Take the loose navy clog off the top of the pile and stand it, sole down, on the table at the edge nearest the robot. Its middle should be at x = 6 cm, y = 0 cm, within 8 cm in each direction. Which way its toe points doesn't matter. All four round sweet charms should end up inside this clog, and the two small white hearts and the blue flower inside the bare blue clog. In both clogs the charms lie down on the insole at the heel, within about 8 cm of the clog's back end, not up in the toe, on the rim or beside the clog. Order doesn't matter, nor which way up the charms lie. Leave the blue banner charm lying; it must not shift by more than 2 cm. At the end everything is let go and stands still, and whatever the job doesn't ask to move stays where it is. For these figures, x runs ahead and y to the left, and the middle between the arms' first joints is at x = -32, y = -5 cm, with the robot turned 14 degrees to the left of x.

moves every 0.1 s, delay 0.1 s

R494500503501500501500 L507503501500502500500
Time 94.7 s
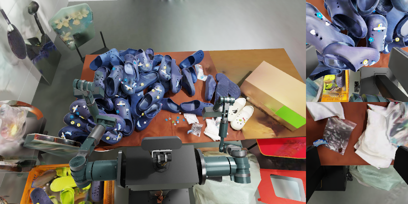C559 R610821401500600500600500504080e619804338 L408742402500595532600498505080e415758370

R487499505503500501500 L512507502500503500500
R473499512506500503500 L527513504500507499500
R460498518508501505500 L540519505500510498500
R450498522509501506500 L549524507499512498500
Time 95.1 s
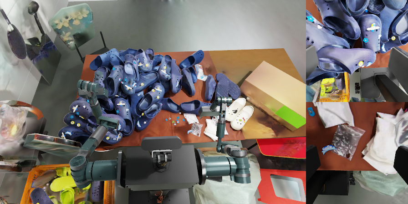C559 R599822406496600508600504503080e613804337 L419747405505594533600497494080e420762368

R445498524511500506500 L553527509499514499500
R443498524511500506500e475501497 L554529510500514499500e507522488
R443498524510500506500e477500497 L553530511499514498500e499521490
R449498522509500505500 L550531514499514499500
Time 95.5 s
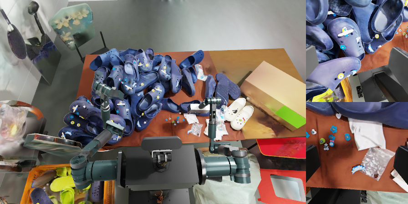C559 R574821417487596524599513504080e601805337 L443758411515594532596494472080e428770363

R454497519509500505500 L550531516500513499500
R469498512506500504500 L550532516499513499500
R482499506503500503500 L549533517499514499500e486507500
R492499502 L547533520500514498500e479502504
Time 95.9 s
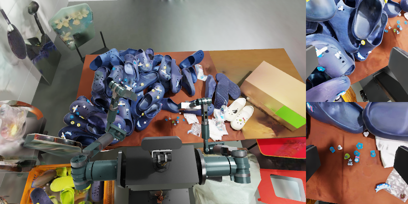C559 R560820424481592533598518505080e594805335 L468770419525593528586492450080e429775361

R498499499 L543534522500512499500
L539531520499511500500
Re508500501 L536528518499510500500e492490509
Re509500501 L523520512499507500500e484489510
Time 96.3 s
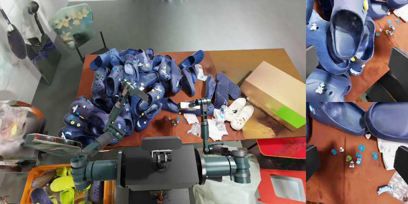C559 R559820423480592533598519505080e594805335 L487783429532592522575490435080e425774362

L509511508500504500500
L503506505
L499503501e494498502
L499502500e495498502
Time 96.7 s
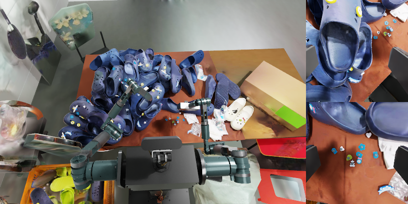C559 R559820423481592533598519505080e595805335 L489786431533592521572490432080e423771364

L497502501
L498502500
L498502500
hold
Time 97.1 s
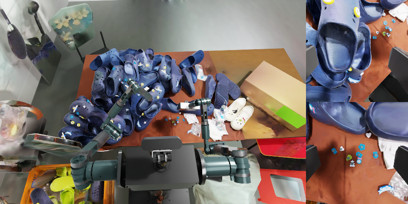C559 R559820423481592533598519505080e596805335 L489786431532592521573490432080e422771364

hold
hold
hold
L502506500500498502493
L505513501500497503493
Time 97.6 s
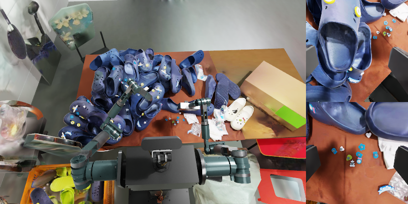C559 R559820423481592533598519505080e596805335 L488787432530593522574491434076e422771364

L510528501501496505478e496500501
L515540501501494507479e497500501
L513545504500495507483
L512545505500496505487
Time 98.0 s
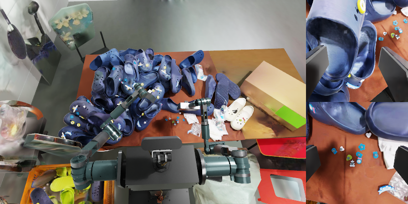C559 R559820423481592533598519505080e596805335 L493802434521595525580498439049e422771364

L509535505500498502495
L506525504e494498503
L503519504e492495505
L500514504
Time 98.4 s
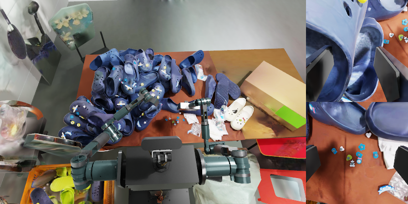C559 R559820423481592533598519505080e596805335 L497814435519595525580499441045e423773363

L501507502500500500460
L500502500500500500460
L500500500500500500478
L500500500500500500492
